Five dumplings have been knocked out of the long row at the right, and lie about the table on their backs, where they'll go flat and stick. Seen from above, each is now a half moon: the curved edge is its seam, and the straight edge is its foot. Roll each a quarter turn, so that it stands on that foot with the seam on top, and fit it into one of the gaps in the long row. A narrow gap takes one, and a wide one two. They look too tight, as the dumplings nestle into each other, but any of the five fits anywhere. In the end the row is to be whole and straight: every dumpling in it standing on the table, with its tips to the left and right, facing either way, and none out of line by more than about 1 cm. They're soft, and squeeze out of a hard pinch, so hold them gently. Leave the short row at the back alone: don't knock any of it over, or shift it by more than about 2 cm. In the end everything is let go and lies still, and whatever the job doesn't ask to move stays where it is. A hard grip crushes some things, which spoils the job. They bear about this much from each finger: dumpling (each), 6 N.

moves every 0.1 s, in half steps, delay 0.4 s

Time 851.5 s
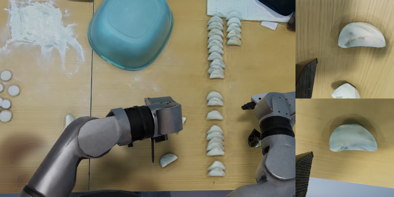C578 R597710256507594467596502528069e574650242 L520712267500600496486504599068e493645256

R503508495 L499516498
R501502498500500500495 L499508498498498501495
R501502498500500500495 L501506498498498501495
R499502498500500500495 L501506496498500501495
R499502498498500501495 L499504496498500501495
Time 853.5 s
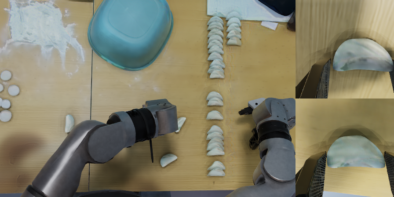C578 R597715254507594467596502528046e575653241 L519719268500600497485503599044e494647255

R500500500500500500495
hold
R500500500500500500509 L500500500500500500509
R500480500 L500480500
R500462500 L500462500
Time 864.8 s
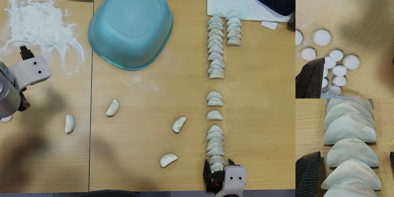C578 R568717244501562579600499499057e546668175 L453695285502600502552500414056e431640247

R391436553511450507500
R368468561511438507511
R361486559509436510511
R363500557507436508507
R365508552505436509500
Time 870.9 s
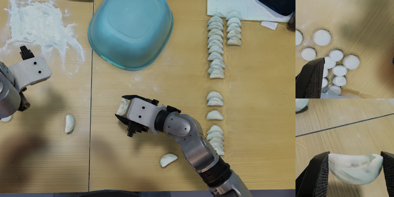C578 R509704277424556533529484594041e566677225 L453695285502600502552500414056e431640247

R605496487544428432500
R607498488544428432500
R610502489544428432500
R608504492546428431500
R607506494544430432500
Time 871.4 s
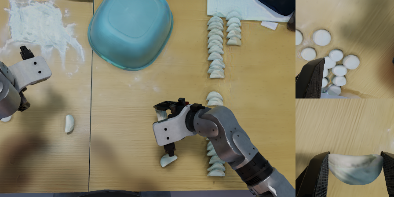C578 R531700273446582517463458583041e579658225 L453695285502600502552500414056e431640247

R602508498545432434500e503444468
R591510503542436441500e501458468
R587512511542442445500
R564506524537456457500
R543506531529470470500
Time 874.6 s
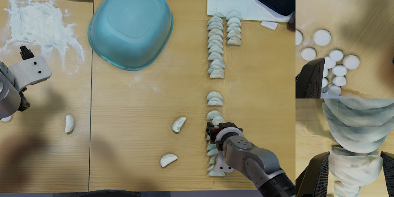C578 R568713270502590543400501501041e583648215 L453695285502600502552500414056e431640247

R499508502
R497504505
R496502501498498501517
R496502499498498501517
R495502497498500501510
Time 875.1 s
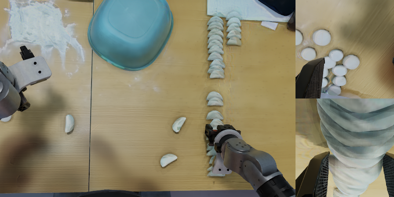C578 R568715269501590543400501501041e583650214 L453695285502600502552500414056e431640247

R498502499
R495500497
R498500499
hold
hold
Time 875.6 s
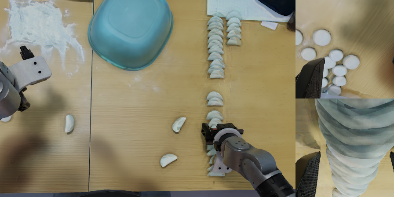C578 R568715270501591542400501500057e583650215 L453695285502600502552500414056e431640247

hold
R498480501
R498460501
R484430501495506506500
R466410504491512513500
R430420505481526527500
R404440502471536536500
R376470492458546546512
R374494472444550549512
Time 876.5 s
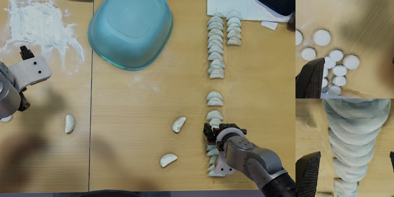C578 R567708269501592540400501502057e583645216 L453695285502600502552500414056e431640247

R370506473438554550507
R374508478438558549500
R370506486441558547500
R371504489443560547500
R370504494445558546500e444552551
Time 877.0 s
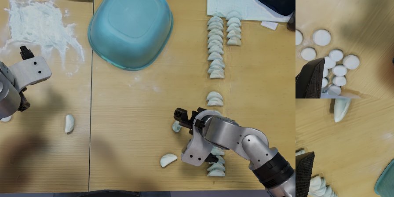C578 R544696272482596522408475531067e581650226 L453695285502600502552500414056e431640247

R367504497446558548500e440548542
R366510501446560548500
R360514501444562549500
R368516505449558545500
R376522507450556542500
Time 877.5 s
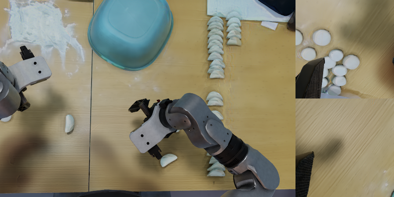C578 R515698269449586497442469576068e569666238 L453695285502600502552500414056e431640247

R411526509464542532500
R438526509475530522500
R471516507490514509500
R482502501497504505500
R492494500
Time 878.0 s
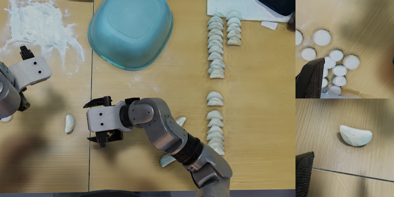C578 R486703268420560495488493599068e552679240 L453695285502600502552500414056e431640247

R493492498
R493492498
R491492499
R493492498
R495494497
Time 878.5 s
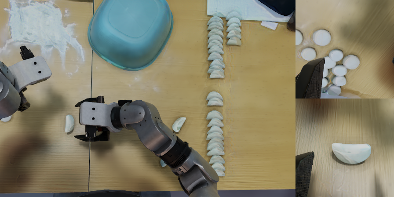C578 R481707269416555499500501600068e547683237 L453695285502600502552500414056e431640247

R495496497
hold
hold
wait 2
R493514498
R484526496500502500500
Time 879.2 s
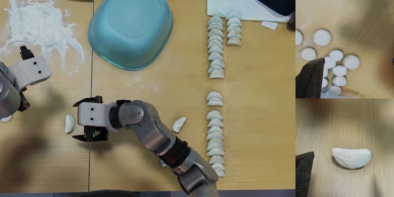C578 R480706269416554499499500600068e546683237 L453695285502600502552500414056e431640247

R479540498
R477550499
R479548500
R481544500
R491532499
R496520499
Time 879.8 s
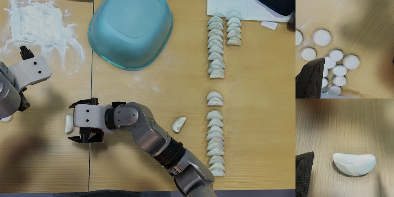C578 R477709269415553499499500600068e544684237 L453695285502600502552500414056e431640247

R498510499501500498495
R499506498501500498495
R499504498501500498495
R502504499502500499495
R500502500502500499495
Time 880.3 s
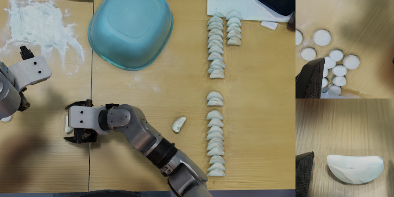C578 R474716269416554500500500600067e541684236 L453695285502600502552500414056e431640247

R500502500500500500495
R502502499499500498495
R501502498499500498495
R499502498500500500495
R500500500500500500495
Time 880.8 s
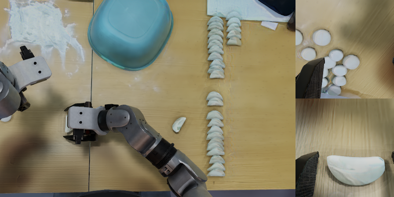C578 R473716269416554500500499600059e541684236 L453695285502600502552500414056e431640247

R500500500500500500495
R500500500500500500495
R500500500500500500495
R500500500500500500495
R500500500500500500495
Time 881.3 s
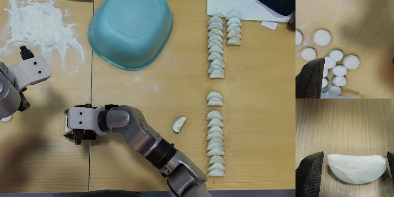C578 R474717268416555500500499600051e541684236 L453695285502600502552500414056e431640247

R500500500500500500495
R500500500500500500495
hold
hold
hold
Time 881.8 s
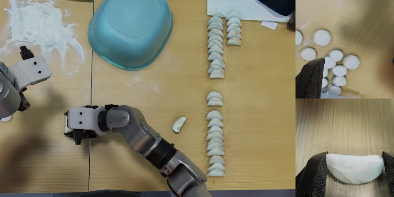C578 R474717268416555500500499600043e541684236 L453695285502600502552500414056e431640247

R500482500
R500464500
R518432503506494494500
R537410505513488488500
R577420506526472475500
R606440503535462464500
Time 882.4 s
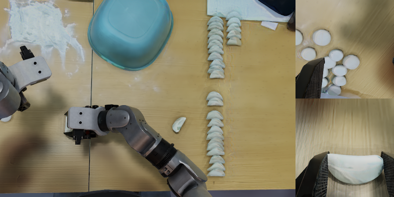C578 R474715268416555500500500600042e542684237 L453695285502600502552500414056e431640247

R628466507543454455500
R626476503545450455500
R630488506547448456500
R628492509547446456500
R626494514547448456500
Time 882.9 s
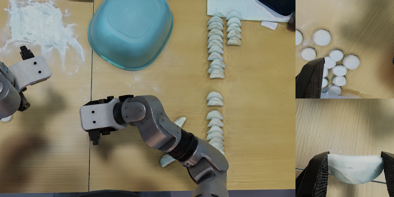C578 R489701270428569497481485597042e552676243 L453695285502600502552500414056e431640247

R626496516547448456500
R628498515547450456500
R629498519549450456500
R628500521551448455500
R630502523551448455500
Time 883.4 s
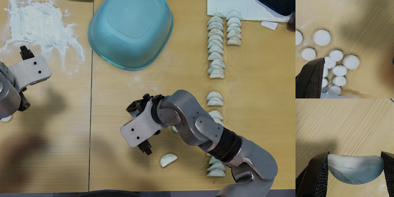C578 R517699272457590501439470573042e570661241 L453695285502600502552500414056e431640247

R630508523549450456500
R629510523547452456500
R616514525544456459500
R609516527542460460500
R580518528535472470500
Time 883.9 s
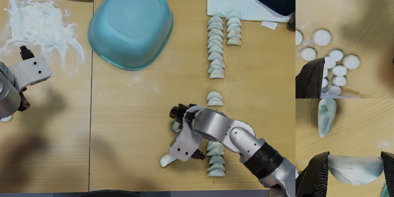C578 R545700274485596522409478534042e580648230 L453695285502600502552500414056e431640247

R562516525526482477500
R537508520515492487500
R525500513508498491500
R519494509505502494500
R517492509505502494500
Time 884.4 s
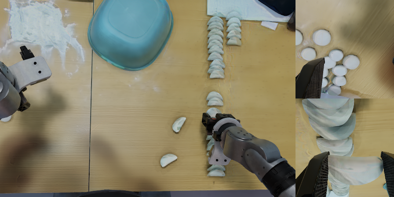C578 R564706275498590544400496502042e582639221 L453695285502600502552500414056e431640247

R517494507505502494500
R517494507503502495500
R514494506
R508496506
R503496503
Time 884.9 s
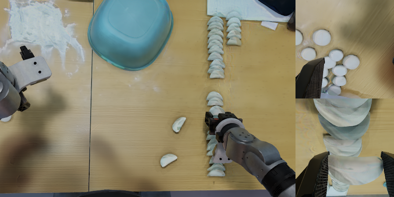C578 R566707277499588548400499499041e582640221 L453695285502600502552500414056e431640247

hold
hold
hold
hold
R501506510
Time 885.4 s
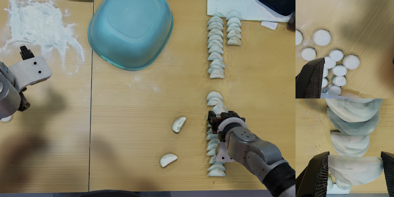C578 R568706277501587549400501500041e582640221 L453695285502600502552500414056e431640247

R500510521
R501522523
R504530513
R507528502
R505520496
R500514494
R497516490
R498514488
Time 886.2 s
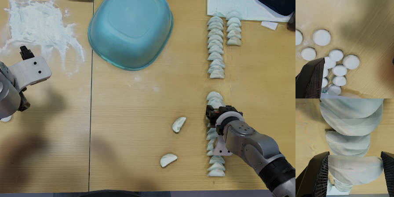C578 R568709281500587549400500500041e582645223 L453695285502600502552500414056e431640247

R496512489
R495512491
R496514495
R494516495
R496516495
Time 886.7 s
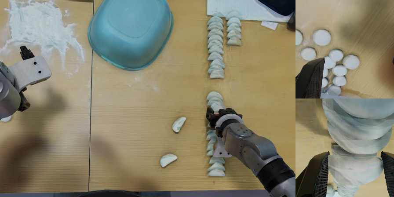C578 R569712280501587549400501501041e582647222 L453695285502600502552500414056e431640247

R498512499
R498508501
R498506501498498501516
R498504499500498500516
R498502499500498500511
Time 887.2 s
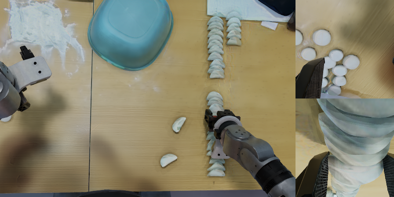C578 R568714279501587549400501500041e582648222 L453695285502600502552500414056e431640247

R496502499
R495502497
R495502497
hold
hold
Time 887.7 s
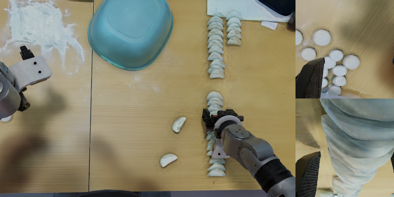C578 R569715279501587549400501501057e582649222 L453695285502600502552500414056e431640247

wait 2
R500482500
R500464500
R492434494491498499500
R481414487482496497500
R462426472464488492500
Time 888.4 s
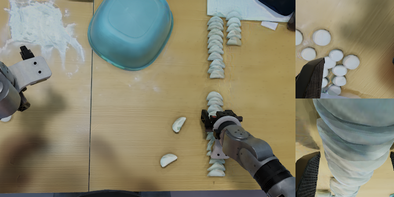C578 R568715279501587549400501499057e582648222 L453695285502600502552500414056e431640247

R449452457449484491500
R441480443438480488511
R450494434435478485511
R450504427430478482507
R451506429428478483500
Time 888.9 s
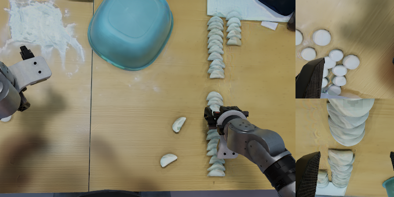C578 R564701278503592540400506494057e581639225 L453695285502600502552500414056e431640247

R449508428425478481500
R449508428425478481500
R447508429425478479500
R447510429424480477500
R452514431425482475500
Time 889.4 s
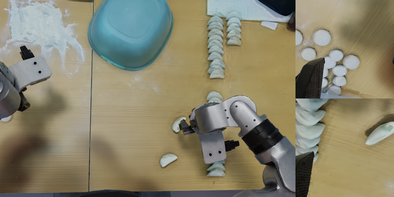C578 R550699269511599498405510472068e575645242 L453695285502600502552500414056e431640247

R455518436428482476500
R468518458449490482500
R483518478469496489500
R496510495488504493500
R498504499495502497500
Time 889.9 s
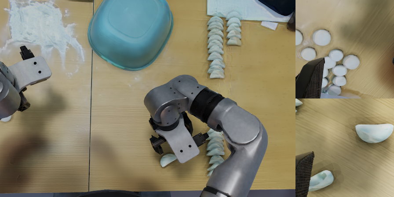C578 R536702255532582453415503448068e556646259 L453695285502600502552500414056e431640247

hold
hold
hold
hold
hold
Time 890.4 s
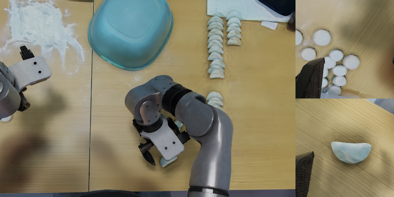C578 R533706251539569440417499444068e543650262 L453695285502600502552500414056e431640247

hold
hold
hold
hold
hold
hold
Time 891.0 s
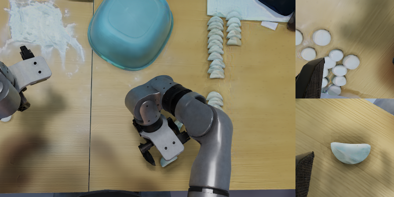C578 R533706251539569439417499444068e543651262 L453695285502600502552500414056e431640247

R505512496
R508524491501502502500
R513538488
R514542485502504501500
R513540488e502520493
R512536490e497514497
R511524495
R511516495
R507508496499498498495
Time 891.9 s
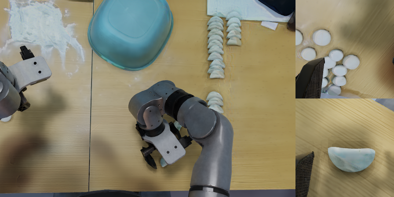C578 R535712248537569438416497446068e544655261 L453695285502600502552500414056e431640247

R503506497499498498495
R501502498500498500495
R503502497500500500495e493492504
R503502497500500500495e495492504
R506502498499498498495
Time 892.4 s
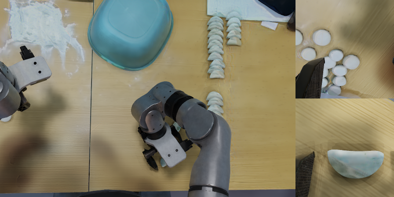C578 R536716247538570439416499446065e544656261 L453695285502600502552500414056e431640247

R503502497499500498495
R501500498500500500495
R499500498500500500495
R500500500500500500495
R500500500500500500495
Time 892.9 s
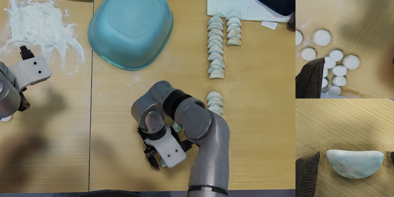C578 R536716247538570440416499446057e543656261 L453695285502600502552500414056e431640247

R501500502500500500495
R501500502500500500495
R501500502500500500495
R498500501500500500495
R498500501500500500495
